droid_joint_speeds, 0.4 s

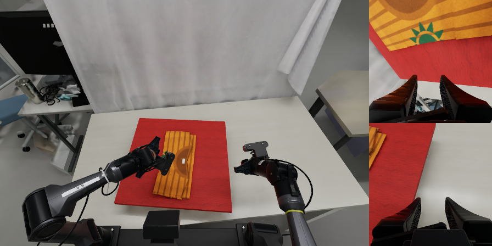R joints -6 54 -40 12 49 -21, 235 -291 206, 55 9 -83, 16 -99 0, 39. L joints -53 87 -69 29 67 53, 269 104 216, 50 11 -86, -79 45 -40, 35. Camera -100 -50 889, 63 1 -78, -1 -100 -3

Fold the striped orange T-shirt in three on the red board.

[0.00, 0.00, 0.00, 0.00, 0.00, 0.00, 0.60, 0.25, -0.24, 0.21, -0.19, -0.11, -0.40, 0.64]
